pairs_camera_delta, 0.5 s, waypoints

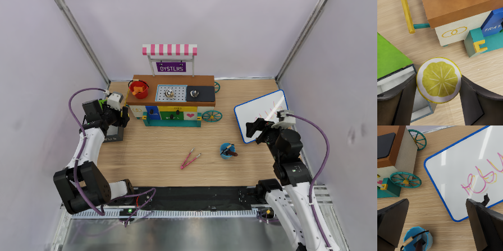R 298 0 733, -7 -71 70, 97 12 21, 87. L -333 -46 861, 21 -40 89, 95 30 -9, 58. Camera 863, -2 -51 -86

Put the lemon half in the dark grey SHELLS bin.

R: rotation rx=+0.1 ry=+0.0 rz=+0.0 | L: position x=-98 y=+20 z=+41 rotation rx=-10.0 ry=-2.3 rz=-8.2 grip=-11
